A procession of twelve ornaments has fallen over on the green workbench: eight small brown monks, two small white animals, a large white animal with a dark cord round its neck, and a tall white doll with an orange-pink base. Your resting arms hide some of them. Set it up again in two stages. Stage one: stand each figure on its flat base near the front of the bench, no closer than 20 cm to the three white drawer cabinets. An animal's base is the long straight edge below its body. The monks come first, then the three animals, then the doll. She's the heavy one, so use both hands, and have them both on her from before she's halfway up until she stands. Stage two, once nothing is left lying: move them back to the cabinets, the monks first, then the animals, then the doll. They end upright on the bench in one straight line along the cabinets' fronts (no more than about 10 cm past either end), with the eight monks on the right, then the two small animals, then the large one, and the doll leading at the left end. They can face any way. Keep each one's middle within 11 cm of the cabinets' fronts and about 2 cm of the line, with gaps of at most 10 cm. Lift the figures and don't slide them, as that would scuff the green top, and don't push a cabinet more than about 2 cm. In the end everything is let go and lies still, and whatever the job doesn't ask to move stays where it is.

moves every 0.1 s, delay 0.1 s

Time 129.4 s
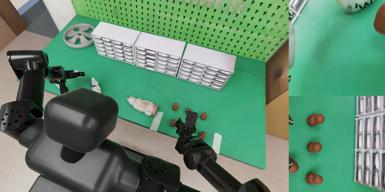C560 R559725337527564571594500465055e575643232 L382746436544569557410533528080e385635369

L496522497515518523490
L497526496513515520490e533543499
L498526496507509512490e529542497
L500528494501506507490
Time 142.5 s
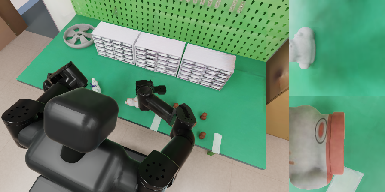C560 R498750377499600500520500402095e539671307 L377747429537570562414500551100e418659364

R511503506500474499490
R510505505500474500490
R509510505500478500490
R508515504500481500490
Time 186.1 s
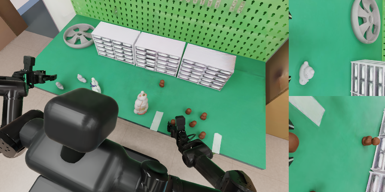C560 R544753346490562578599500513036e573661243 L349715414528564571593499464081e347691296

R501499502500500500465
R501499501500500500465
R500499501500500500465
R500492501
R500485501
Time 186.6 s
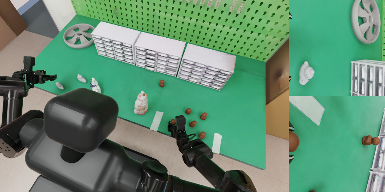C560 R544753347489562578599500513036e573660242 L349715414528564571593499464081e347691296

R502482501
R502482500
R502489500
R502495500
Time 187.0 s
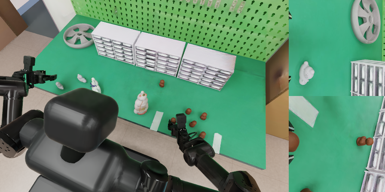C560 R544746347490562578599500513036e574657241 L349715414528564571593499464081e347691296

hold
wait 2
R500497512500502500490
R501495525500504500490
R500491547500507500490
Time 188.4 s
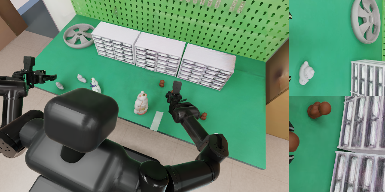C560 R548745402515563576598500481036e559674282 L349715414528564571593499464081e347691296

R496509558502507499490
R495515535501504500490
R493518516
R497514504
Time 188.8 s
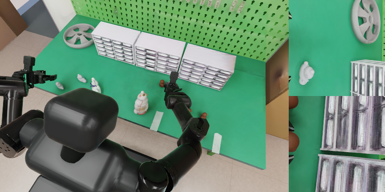C560 R548750418520562576597500474036e546676298 L349715414528564571593499464081e347691296

R498510500
R498506499
R499504499
R498502499
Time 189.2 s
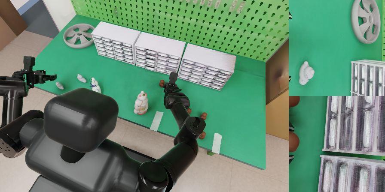C560 R548752418521562576597500474036e543677299 L349715414528564571593499464081e347691296

R498502499
R499502499
R499502499
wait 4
R500500500500501500519
R500500500500501500519
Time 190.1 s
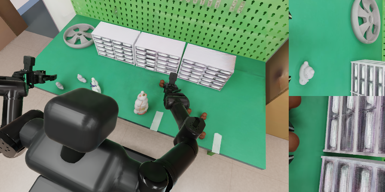C560 R547753418521562576597499474037e543677299 L349715414528564571593499464081e347691296

R500500500500500500516
R501500500500500500505
hold
hold
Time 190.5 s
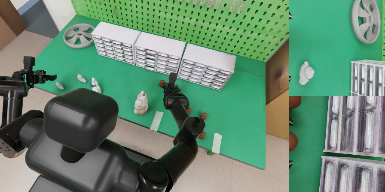C560 R547753418521562576597500474053e544677298 L349715414528564571593499464081e347691296

hold
R499494495
R497488490
R501480478
R505474467499498500500
R519477453497494500505
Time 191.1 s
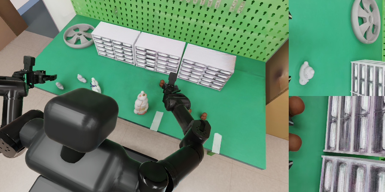C560 R546745410520562576597500475053e553674290 L349715414528564571593499464081e347691296

R530482444496492500505
R539488437495492499500
R538492435495491500500
R538497435495491500500
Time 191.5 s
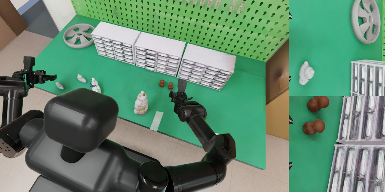C560 R556739387508566574599500489057e569665270 L349715414528564571593499464081e347691296

R538500435495492499500
R536505437495492499500
R534509440496492500500
R525511461497496500500
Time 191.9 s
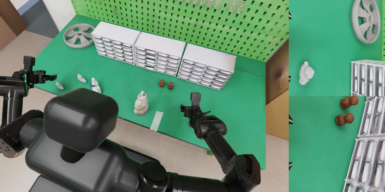C560 R569739363497570571600501503057e575656253 L349715414528564571593499464081e347691296

R516513480497499499500
R504507494
R501503497
hold
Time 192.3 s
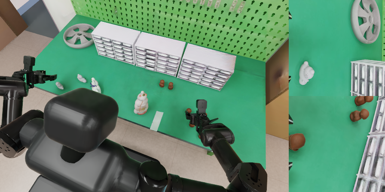C560 R573742359497572570600500504057e576654249 L349715414528564571593499464081e347691296

hold
R499508506
R498515512500498500500
R495522519
R495525522
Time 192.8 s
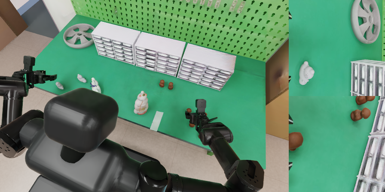C560 R574747363497572570600499505057e575657253 L349715414528564571593499464081e347691296

R495520518
R495513512
R498507506
R498504503
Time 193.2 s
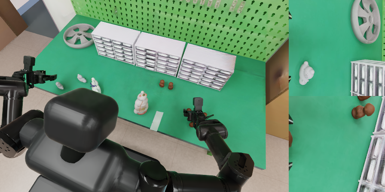C560 R573753368496572570600500505057e573662259 L349715414528564571593499464081e347691296

R499502501500500500460
R499501501500500500460
R499501500499500500460
R499501500499500500465
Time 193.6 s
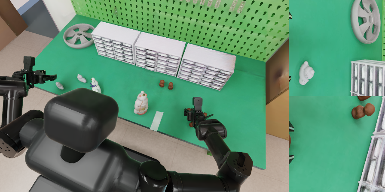C560 R573753368496572570600500505035e573662259 L349715414528564571593499464081e347691296

R499501500500500500465
R499501500500500500465
R499494500
R500487500
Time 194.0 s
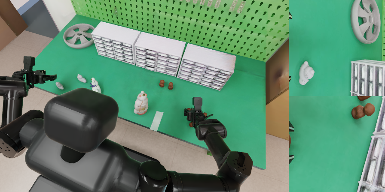C560 R572753368496572569600500506035e573662259 L349715414528564571593499464081e347691296

R501481501
R503478502
R503485502
R503492502
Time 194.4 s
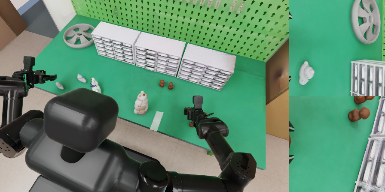C560 R572748368496572569600500506035e574659258 L349715414528564571593499464081e347691296

R502496501
R502497502
R502497502
R502497501
R501498501
hold
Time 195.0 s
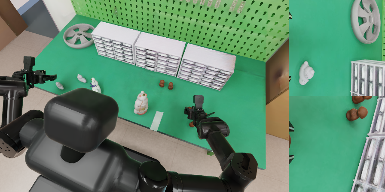C560 R572747368496572569600500506035e574659258 L349715414528564571593499464081e347691296

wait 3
R498496512500503500490
R495492524499506500490
R488489546500511501490
R486489561501515501490
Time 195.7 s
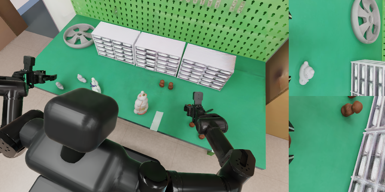C560 R572745377505573568600499494035e571661266 L349715414528564571593499464081e347691296

R480494568501515501490
R479499569501515500490
R479508562501514501490
R479514556501512501490
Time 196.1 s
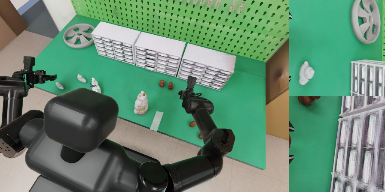C560 R567745402520573566596500471035e560668286 L349715414528564571593499464081e347691296

R486519534501507500490
R489519517
R497517503
R498513499
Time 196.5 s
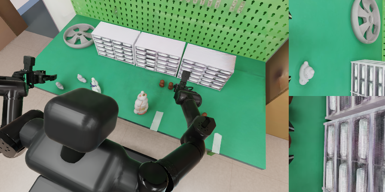C560 R565751412525572565594500465035e549672298 L349715414528564571593499464081e347691296

R498506499
R498503499
R498503499
R498503499
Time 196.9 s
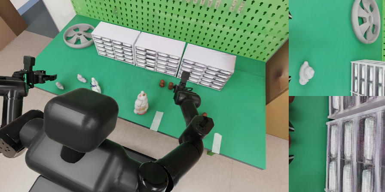C560 R564752412524572565594500465035e548672299 L349715414528564571593499464081e347691296

R499503499
hold
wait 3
R500500500500501500519
R500500500500501500519
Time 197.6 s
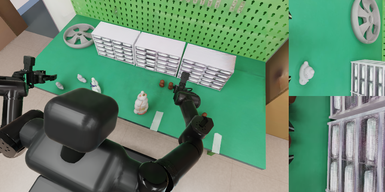C560 R564753411525572565594500465036e548672299 L349715414528564571593499464082e347691296

R499500500500500501516
R500499500500500501505
hold
hold
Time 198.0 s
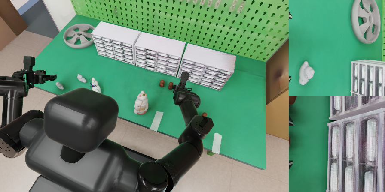C560 R564753412524572565594501465053e549672298 L349715414528564571593499464082e347691296

hold
R499494496
R497487492
R500479482500498500500
R504474472499496500500
R520477459499491500505
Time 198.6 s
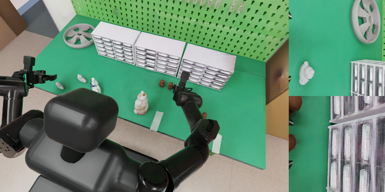C560 R562745405522573565594501467053e557669290 L349715414528564571593499464082e347691296

R531483451499487500505
R542489443498486499500
R542492442498485499500
R542494442499485499500
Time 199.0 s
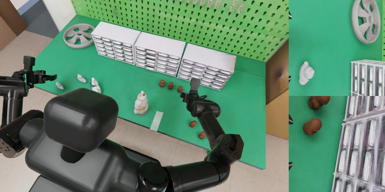C560 R574740385506574568599502490057e570661271 L349715414528564571593499464082e347691296

R541496443500485499500
R541499442500486499500
R540503440500486499500
R538507444500486499500
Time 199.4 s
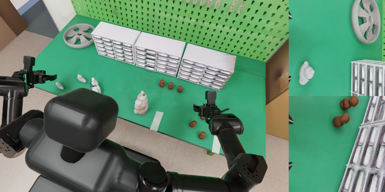C560 R588738363489572568599501514057e576654255 L349715414528564571593499464082e347691296

R538511446500487499500
R525514466500492499500
R514516482499496499500
R501509496
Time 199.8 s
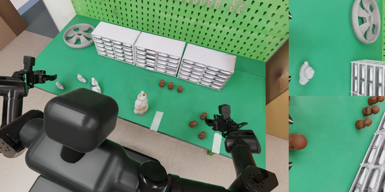C560 R599742349481572567596500528057e576652248 L349715414528564571593499464082e347691296

R499504499
R498501500
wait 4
R496507506
R494514513
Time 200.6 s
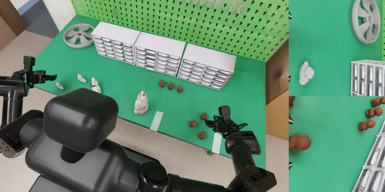C560 R599743349480572566596500528057e575654250 L349715414528564571593499464082e347691296

R492521520
R491525523
R492520518
R495513512
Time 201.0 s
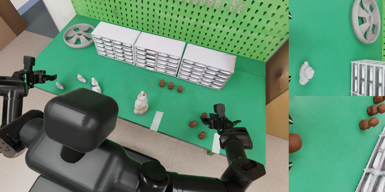C560 R595751357480572566596500529057e574660257 L349715414528564571593499464082e347691296

R499507506
R499504503
R500502501500500501460
R501500500500500500460
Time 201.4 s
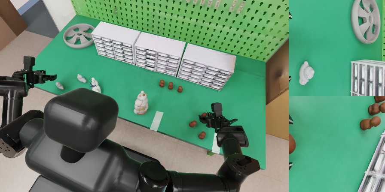C560 R595753359480572566596501529045e573662260 L349715414528564571593499464082e347691296

R501500500501500500460
R501500500501500500464
R502500500500501500464
R501500500500500500464
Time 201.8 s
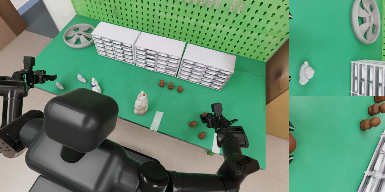C560 R595753359480572567596500529037e573662260 L349715414528564571593499464082e347691296

R500493500
R500486500
R502480501
R503479502
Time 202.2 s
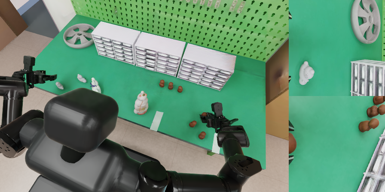C560 R594750358479572566596501529037e573660258 L349715414528564571593499464082e347691296

R503485503
R502493502
R501497501
R501498501
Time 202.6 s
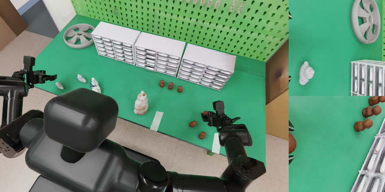C560 R595747358479572566596500529037e574658257 L349715414528564571593499464082e347691296

R501498501
R501498501
R502498501
R501498501
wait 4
R496497510499504500490
R493494521499508500490
R485490540499513500490
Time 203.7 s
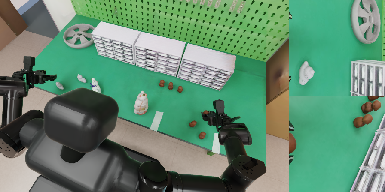C560 R595746362484573567597500522037e574658260 L349715414528564571593499464082e347691296

R480490552499517500490
R474491560500517500490
R474495560501518500490
R474501559501519501490
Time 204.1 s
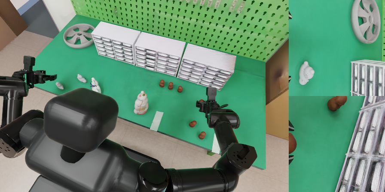C560 R589743383506574567600499493037e570661272 L349715414528564571593499464082e347691296

R474505558502518501490
R476512550502515501490
R478518542502512501490
R486521524501507500490
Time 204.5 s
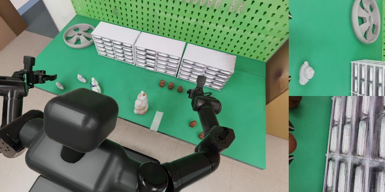C560 R583747403522572566595500469037e560667288 L349715414528564571593499464082e347691296

R490521509
R497516500
R498511498
R498506499
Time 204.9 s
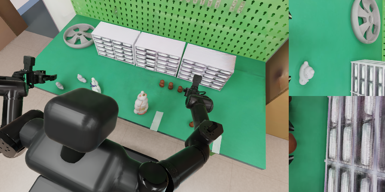C560 R581752405523572566594500467037e554671294 L349715414528564571593499464082e347691296

R498504499
R498503499
R498503499
R498503499
R498502499
R499502500
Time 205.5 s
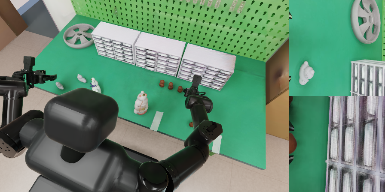C560 R580753405523572566594500467037e553671294 L349715414528564571593499464082e347691296

hold
hold
hold
hold
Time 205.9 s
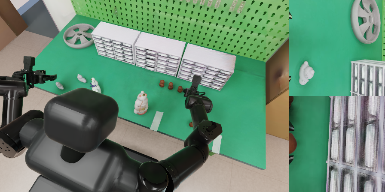C560 R580753405523572566595500467037e553671295 L349715414528564571593499464082e347691296

R500500500500500500518
R500500500500500500518
R500500500500500500515
R500500500500500500505
hold
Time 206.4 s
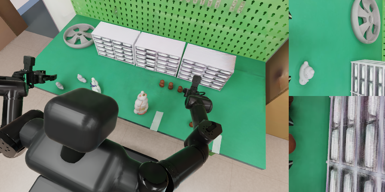C560 R580753405523572566595500467053e554671294 L349715414528564571593499464082e347691296

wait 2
R499494496
R497488493
R497480482500501500500
R496475474500502500500
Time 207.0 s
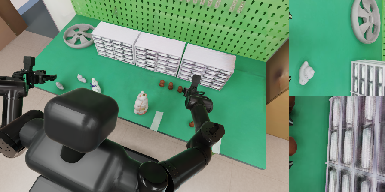C560 R578748403523572566594500467053e558670288 L349715414528564571593499464082e347691296

R496479458501506500500
R495484447501510499500
R492493438501511499500
R490496436501512499500
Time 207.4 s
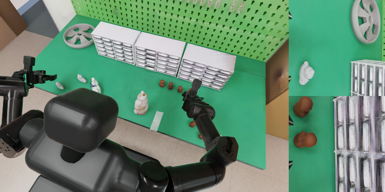C560 R576739384533569564589500455053e567668270 L349715414528564571593499464082e347691296

R490501434501512499500
R489502435502512498500
R490506434502512498500
R488509434501511499500e504490465
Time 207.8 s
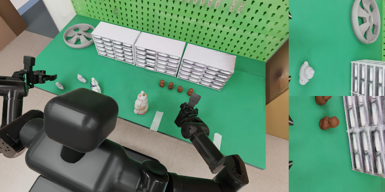C560 R572738360547565560579500439053e571667252 L349715414528564571593499464082e347691296

R489513436501511499500e502492472
R490513442502510498500
R496514462500507499500
R500516480499503500500
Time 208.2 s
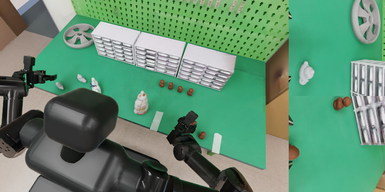C560 R568742339556562555570500428053e571665243 L349715414528564571593499464082e347691296

R503506494
R500504497
hold
hold
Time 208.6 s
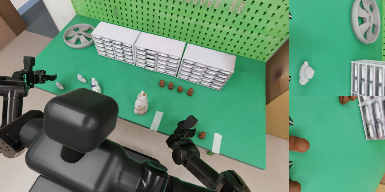C560 R569744337557561554569500428053e571667242 L349715414528564571593499464082e347691296

R506507504
R511513509
R516517514
R519518519
R515514516
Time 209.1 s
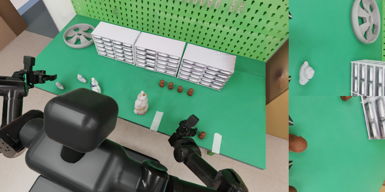C560 R575751342557562554569500428053e570669245 L349715414528564571593499464082e347691296

R510508511
R505504506
R503501504
R501500502500500500460
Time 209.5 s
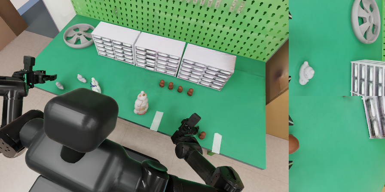C560 R578753344557562554569500428053e569671247 L349715414528564571593499464082e347691296

R501499502500500500460
R501499501500500500460
R501499501500500500466
R501499501500500500466
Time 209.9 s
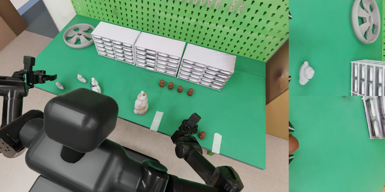C560 R578753345557562554569500428035e569671247 L349715414528564571593499464082e347691296

R501499501500500500466
R501492501
R501485500
R501481501
R501481500
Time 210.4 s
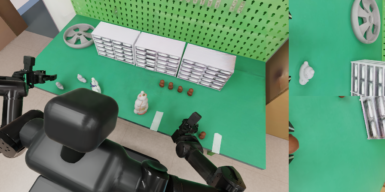C560 R578749345557562554569500428035e570669247 L349715414528564571593499464082e347691296

R501488500
R501495500
hold
hold
